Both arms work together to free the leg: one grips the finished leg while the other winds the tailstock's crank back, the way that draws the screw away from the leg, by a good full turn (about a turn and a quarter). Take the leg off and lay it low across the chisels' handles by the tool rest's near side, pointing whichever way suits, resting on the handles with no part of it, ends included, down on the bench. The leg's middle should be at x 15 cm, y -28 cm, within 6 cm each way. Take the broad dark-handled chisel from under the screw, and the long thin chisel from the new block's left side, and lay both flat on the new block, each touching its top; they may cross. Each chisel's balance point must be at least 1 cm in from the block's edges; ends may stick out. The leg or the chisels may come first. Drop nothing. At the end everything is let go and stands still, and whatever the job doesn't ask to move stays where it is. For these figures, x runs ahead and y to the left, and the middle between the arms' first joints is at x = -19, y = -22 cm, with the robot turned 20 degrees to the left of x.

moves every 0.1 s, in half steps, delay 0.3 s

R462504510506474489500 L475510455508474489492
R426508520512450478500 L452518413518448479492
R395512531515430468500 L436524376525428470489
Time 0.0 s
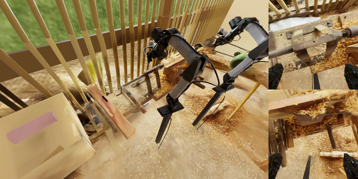C544 R701603510478586546591502541094 L540605440484589542592498538094

R392510541520422463500 L442514375536424467493
R395502547527422462500 L448512386540428468489
R395492547531420463500 L451518394540432466492
R393488545533418463500 L450522400542434467489
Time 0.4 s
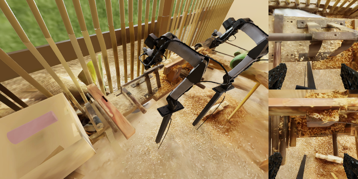C544 R688606511475588541578494562094 L529610424480589540575488565082

R393492545531416463500 L449526404542436467493
R393496545531414463500 L444540424544440465490
R393500543529414462500 L439550439548440468493
R392506537529414462500 L433560464558448481492
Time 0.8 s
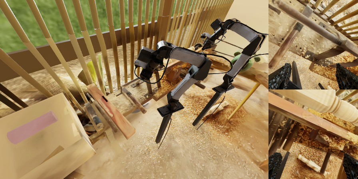C544 R669608517473589538543476587094 L516613401471585543533467588067

R393512531529414462500 L421562477563454496495
R403522520530418466494 L410568495568458507493
R410528515531422475494 L396568505570460516495
R413532512534426481491 L389568512570458520493
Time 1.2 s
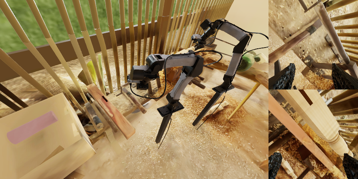C544 R651610523472589537499462592094 L506624388469581550496446584056

R407540513535428486494 L381564508569456524495
R429536510526448488500 L376558503569454526493
R453520512517466493500 L372552499568454528500
R475506514511482498500 L401514498550470529500
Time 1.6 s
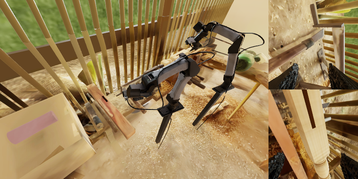C544 R637614524468587537460453579085 L495641387457564563477424561047

R486504510506490499500 L429480498534482528500
R489506506504494499500 L455460503520494526500
R491506507 L476456508510502522500
R493508503 L492472511508506513500
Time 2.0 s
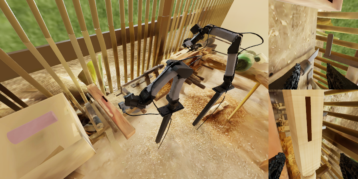C544 R631617524465586538446449567084 L482656386440546565468411533042

R496508501 L500484512507506507500
R498504500 L504488513505506505500
L504494513504506503500
L505498509
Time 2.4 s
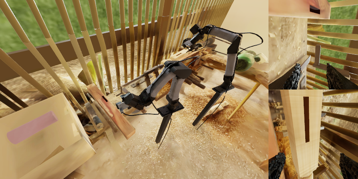C544 R630617525464585538445448565084 L477651385434538565474407528042

L503498505
hold
hold
hold
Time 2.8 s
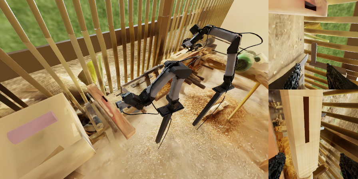C544 R630618525464585538445448565084 L477650386435535567476406526042

R499526508493500495500 L488508512
R497548520484500487500 L475512526
R495566528479500482500 L464518534
R502562527479500482500 L457522527
R516544513480502485500 L457516513498492500500
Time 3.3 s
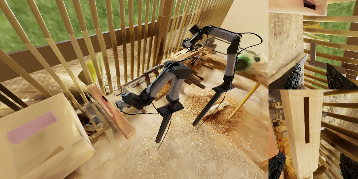C544 R629619526465586538444449565084 L477650388436535568477406526042

R519524505486502489500 L455508505495490503500
R516514503487500494500 L453502502495490505500
R512514500489500494500 L453498502495490505500
R512512500488500496500 L456494497495490507500
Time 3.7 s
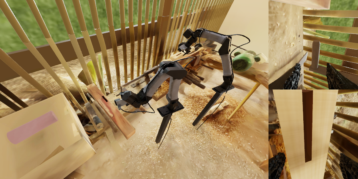C544 R626631530473591530440460569084 L474654395439535571476406525042

R512514500490500496500 L459492493495490507500
R512512502490502496500 L460492495495490505500
R512512504490502496500 L460494497495492505500
R510514504490502496500 L460496499495492505500
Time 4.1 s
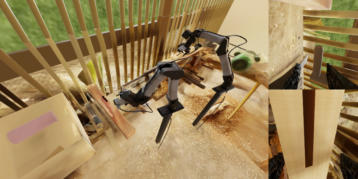C544 R626633531476593528439463570084 L472656398439535571475406525042

R509516506490502496500 L461496502495492505500
R509512506492502499500 L468496499495494505500
R509506506494502501500 L472492497497494506500
R510500504 L474492496497496506500
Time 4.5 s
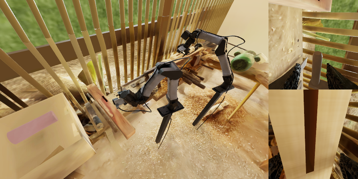C544 R626636531478594526438466570084 L470656398437536569475407526042

R510498504 L476492496497496504500
R510498504 L476492496497496504500
R510498504 L476492496497496504500
R510498504 L481494495497496504500
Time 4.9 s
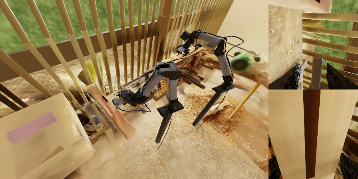C544 R625637531479594525437467571084 L469657399437535569475407526042

R508498503 L487498492
R506498501 L491500492
R502498498 L495500493
R501498496 L497498495
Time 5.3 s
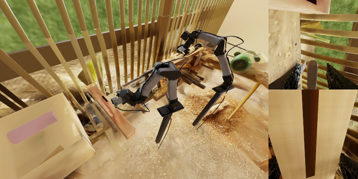C544 R626637532478595524438467572084 L467656399436535569477406526042

R501498496 L499498496
R501498496
R501498496
R501498496
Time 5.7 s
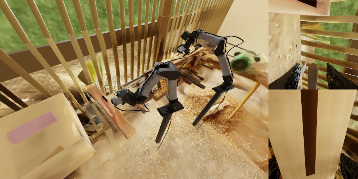C544 R627637532478595524439467572084 L466656399435535568477406526042

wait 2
R498496498
R501496496500498500460 L500498502500500500460
R503498494500498500460 L500498502500500500460
R501496496502500500460 L546534479468502460482
R501496496500500500460 L590568456438502421489
R501496496500500500460 L606554439415500403489
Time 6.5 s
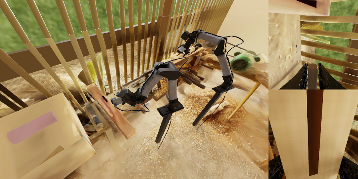C544 R627637532478595523438469572076 L466656399435535568477407527015

R503496496 L614538426402498396489
R500496498 L616516416392496393490
R500496498 L617496408386494392490
R503496496 L615474408386494394490
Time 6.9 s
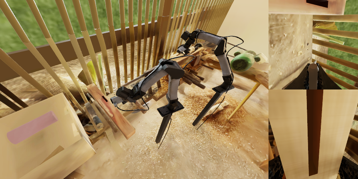C544 R627637532478595523438469572076 L468657396444559559463419546012

R502496498 L610456413391496401490
R502496498 L563448442411498424490
R502496498 L519442469426500445490
R502496498 L510454479451500465521
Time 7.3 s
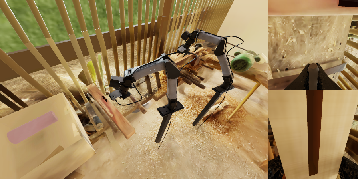C544 R627637531479595523438469572076 L475655388478596519439471574011

R502496498 L504468488474502486521
R502496498 L501476494488502500516
R500496498 L520488491491500494500
R500496498 L522492491491500492500
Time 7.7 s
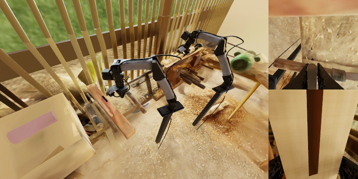C544 R627637531479595523438469572076 L476649384505599486437514577023

L523494494493502491500
L507494505515504509506
L491496517536506524506
L486492526560508542500
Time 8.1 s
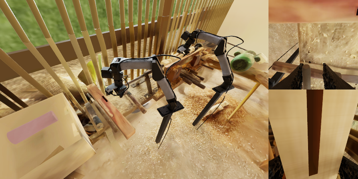C544 R627637531479595523438469572076 L474648384502599484437514577031

L475480526576508557500
L469470527586510567500
L460464534593514576500
L459462540596518581500
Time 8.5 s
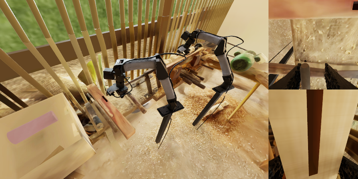C544 R627637531479595523438469572076 L476649385494600498437497577037

L461456540596520583500
L461442540591524586491
L461426536586524592491
L477434531572520579485
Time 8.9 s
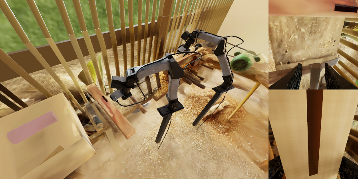C544 R627637531479595523438469572076 L476648385467587536441451564037

L492448523560516563489
L496422524540520553494
L498400526522524548500
L503416521509518530500
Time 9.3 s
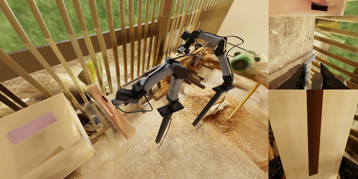C544 R627637531479595523438469572076 L473648387446554564461416539021

L510430514501514516500
L513428508486506500500
L516426503472500487500
L507412507462498485500
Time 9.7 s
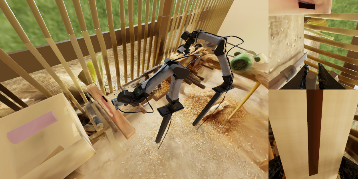C544 R627637531479595523438469572076 L473646388443545569468411532018

L500398512461498489500
L488392520460500495500
L479386531464502500500
L466388545467504503500
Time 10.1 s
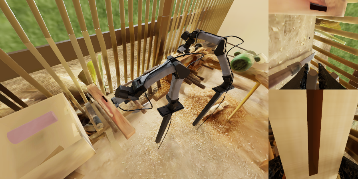C544 R627637531479595523438469572076 L474645386450565557452424544018

L454398557471506503500
L446426566474504498500
L444448570474504496500
L443470574473502491500
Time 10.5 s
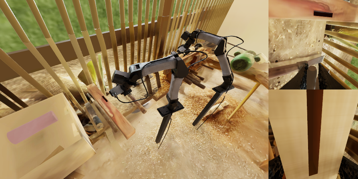C544 R627637531479595523438469572076 L473635387458584534442446562018

L442484578473502491500
L426494593480506499500
L411502605487510504500
L429504585499508508500
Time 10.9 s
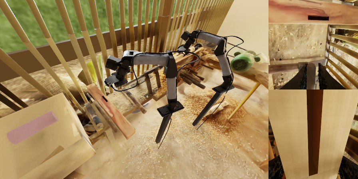C544 R627637531479595522438469572076 L467628393466593514439467572018

L449498562506508511500
L464482533530504529520
L467476517546504542520
L469464517569504562510
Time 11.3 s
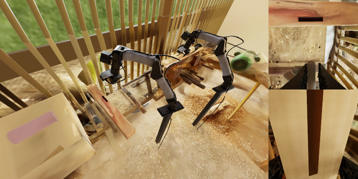C544 R627638531479595522438469572076 L459631403473596501438482577018

L461436516584504579500
L454422521592504591500
L452416531594508593500
L465444529578508576500
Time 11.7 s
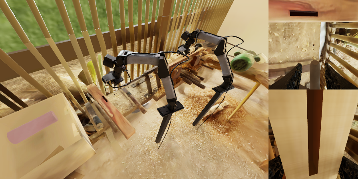C544 R627638531479595522438469572076 L461635404463591517441463571037

L480464521565508562500
L485462516543508546462
L490460512525508533462
L500476502514506514485
